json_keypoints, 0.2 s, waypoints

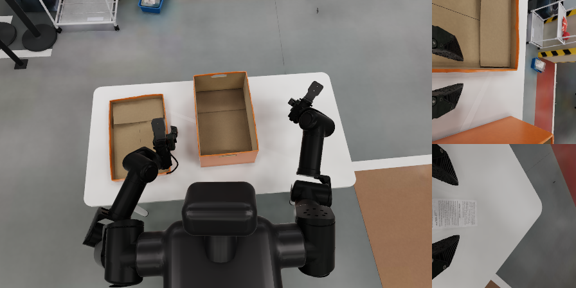R 606 -433 51, 48 -38 -79, -64 -77 -2, 79. L 525 208 68, 76 7 -65, 9 -100 0, 39. Camera -6 9 1218, 36 -2 -93, -5 -100 0
{"right": {"points": [548.3, -387.8, 146.0, 637.6, -395.1, 52.0, 574.4, -471.8, 50.4]}, "left": {"points": [433.8, 199.9, 145.9, 527.8, 178.6, 68.5, 522.4, 237.4, 68.3]}}

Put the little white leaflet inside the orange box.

{"right": {"points": [549.4, -392.9, 145.2, 637.7, -402.2, 50.5, 574.2, -478.3, 50.6]}, "left": {"points": [434.2, 201.8, 146.6, 528.5, 181.0, 69.3, 522.5, 240.7, 69.3]}}
